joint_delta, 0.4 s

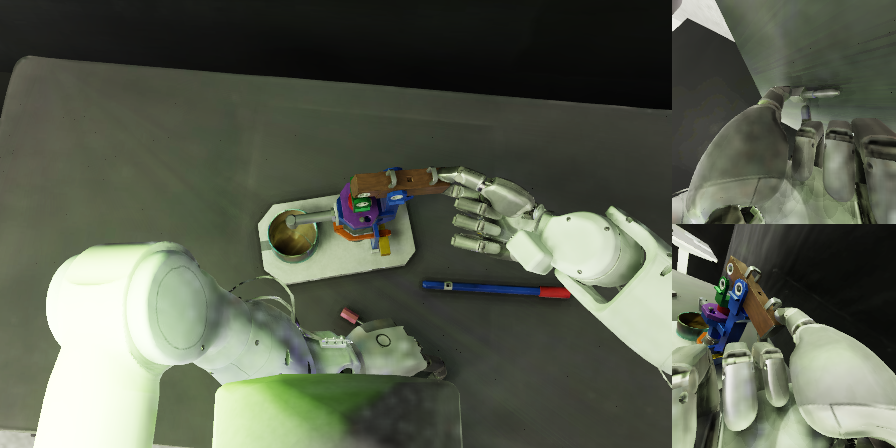R joints 64 -60 7 93 37 -2 -24, 488 -132 199, 35 91 22, 4 -25 97, 25, tips -50 -74 198, -48 -108 198, -29 -73 101, -9 -77 96, 10 -85 87. L joints 100 5 -65 98 -54 -44 -1, 228 -119 20, -33 -38 -87, 76 -65 0, 30, tips -45 77 196, -45 116 195, -23 80 98, -2 81 92, 15 86 84. Camera 175 2 1053, 28 0 -96, 0 -100 0

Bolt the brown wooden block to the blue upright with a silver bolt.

R500500500500500500500475i500500500m500500500r500500500 L487492508493480506487496t501502499i501498499m500500500
